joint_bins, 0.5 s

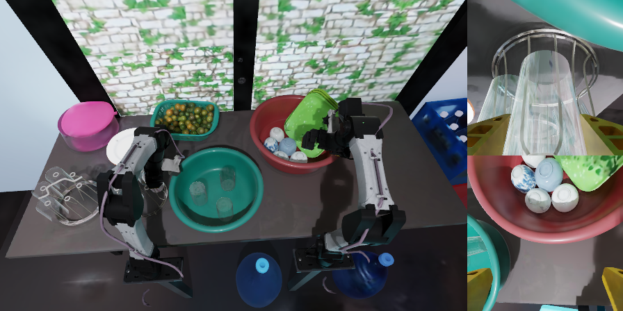R joints -7 82 94 -79 -14 8, 306 -306 284, 41 19 -89, -14 -95 -27, 94. L joints -8 105 88 -81 -17 67, 313 316 139, -9 32 -94, -97 -23 1, 55. Camera -197 4 995, 57 -1 -82, -6 -100 -3

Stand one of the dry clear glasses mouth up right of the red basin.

143 135 108 167 93 205 255 133 104 157 100 132 133 39
